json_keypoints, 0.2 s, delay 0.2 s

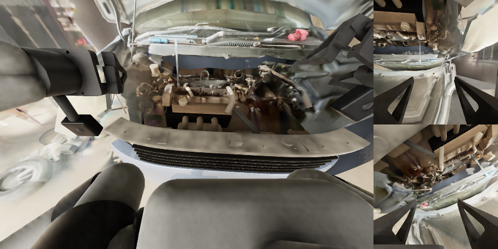R 326 -246 60, 79 3 -61, 27 88 39, 89. L 322 248 51, 93 -1 -38, 1 100 0, 89. Base. Camera 65 62 158, 68 -1 -73, 0 -100 1
{"right": {"points": [230.8, -249.2, 133.8, 311.0, -293.6, 39.0, 340.5, -197.5, 81.9]}, "left": {"points": [210.6, 249.8, 96.3, 322.3, 302.9, 50.8, 321.0, 193.8, 51.0]}, "base": [0.0, 0.0, 0.000]}

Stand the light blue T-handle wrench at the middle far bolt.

{"base": [19.0, -7.6, 0.000]}
